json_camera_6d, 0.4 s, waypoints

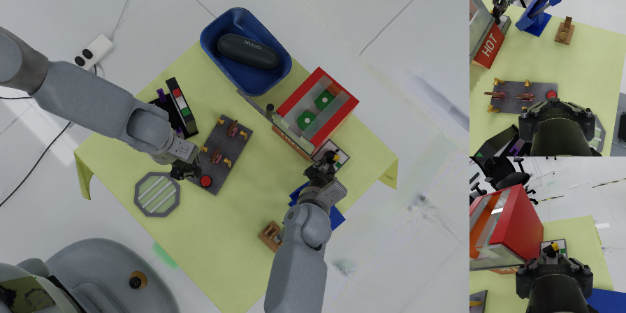R 239 13 1428, 30 -45 84, 70 70 13, 22. L -86 49 1398, 33 36 87, -44 88 -20, 0. Camera 1448, 0 -22 -98
{"right": {"position": [0.239, 0.013, 1.428], "rotation": [0.647, -0.551, -0.527, 0.701, 0.702, 0.126], "gripper": 0.022}, "left": {"position": [-0.086, 0.049, 1.398], "rotation": [0.836, 0.314, -0.450, -0.437, 0.877, -0.199], "gripper": 0.000}}

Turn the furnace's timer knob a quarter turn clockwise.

{"right": {"position": [0.244, 0.007, 1.428], "rotation": [0.650, -0.546, -0.529, 0.697, 0.706, 0.127], "gripper": 0.022}, "left": {"position": [-0.086, 0.048, 1.397], "rotation": [0.832, 0.310, -0.461, -0.434, 0.880, -0.193], "gripper": 0.000}}
